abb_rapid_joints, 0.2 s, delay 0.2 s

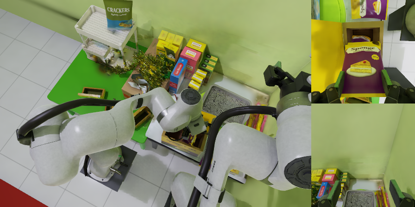R joints 0 -61 -4 -130 0 134 -2, 370 -290 741, 91 0 -42, 0 -100 0, 91. L joints -19 -24 -32 -147 -23 129 52, 256 -104 240, 0 -14 -99, -100 -8 1, 72. Camera -68 -78 1239, 35 17 -92, 43 -90 0
T_ROB_R: MoveAbsJ [0.5,-61.4,-4.4,-129.9,-0.2,133.8,-1.8], vmax, fine, tool0;
T_ROB_R: g_MoveTo 90.8;
T_ROB_L: MoveAbsJ [-18.7,-24.3,-32.4,-146.7,-23.4,129.4,52.4], vmax, fine, tool0;
T_ROB_L: g_MoveTo 71.9;

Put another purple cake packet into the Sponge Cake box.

T_ROB_L: MoveAbsJ [-19.5,-24.3,-32.3,-147.6,-23.7,131.3,52.3], vmax, fine, tool0;
T_ROB_L: g_MoveTo 71.5;
